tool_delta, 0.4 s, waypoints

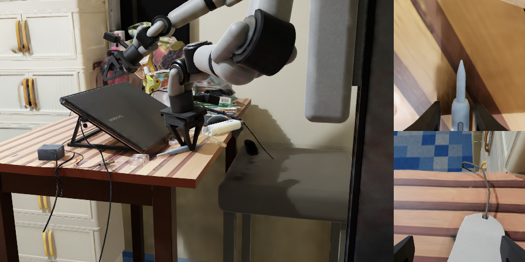R -281 176 1448, -74 65 15, 24 4 97, 61. L -24 294 1048, 12 99 11, 70 -1 -72, 24. Camera 307, 0 24 97, 100 1 0

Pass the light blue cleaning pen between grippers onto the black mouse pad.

R488476467522510499479 L508504487499501500476
